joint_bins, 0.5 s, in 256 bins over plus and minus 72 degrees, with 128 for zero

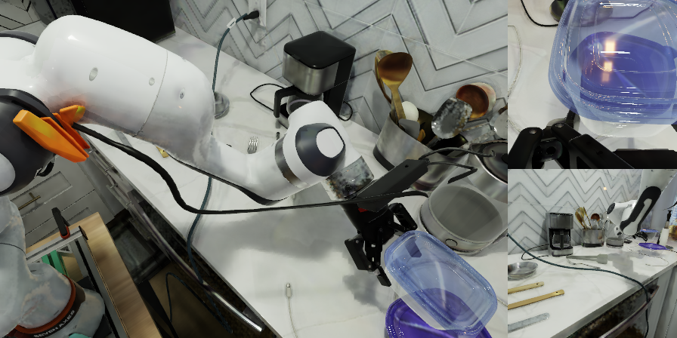R joints -9 19 -15 -107 -69 129 -68, 579 -420 116, 0 -85 -52, -100 -1 1, 85. Camera 237 -420 654, 38 51 -77, 80 -60 0

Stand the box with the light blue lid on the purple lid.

120 133 124 132 123 141 126 121
